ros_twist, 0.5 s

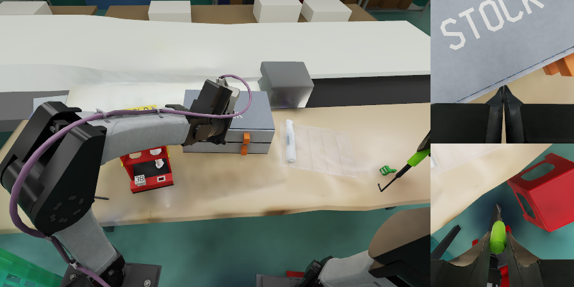R 222 -393 312, 44 -21 -87, -45 -89 -1, 17. L 391 0 113, 70 -28 -66, -37 -93 0, 0. Camera -69 -6 628, 64 3 -77, 7 -100 2

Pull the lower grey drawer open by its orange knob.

right_twist: {linear: {x: 0.000, y: 0.000, z: 0.000}, angular: {x: 0.00, y: 0.00, z: 0.00}}
right_gripper: {position: 0.000}
left_twist: {linear: {x: -0.042, y: -0.090, z: -0.042}, angular: {x: -0.03, y: -0.23, z: 0.55}}
left_gripper: {position: 0.042}
